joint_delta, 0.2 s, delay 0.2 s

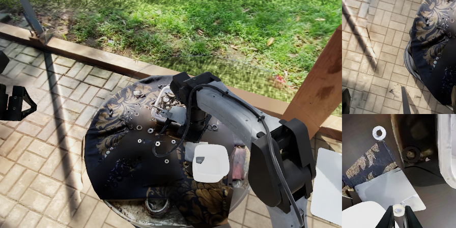R joints 34 129 111 -74 0 -30, 357 -72 56, -3 -3 -100, 90 -44 -1, 12. L joints 12 76 98 -83 6 10, 275 351 306, 49 0 -87, 0 -100 0, 98. Camera 19 -24 696, 55 4 -83, 8 -100 0

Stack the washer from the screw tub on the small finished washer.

R563417390539492677494
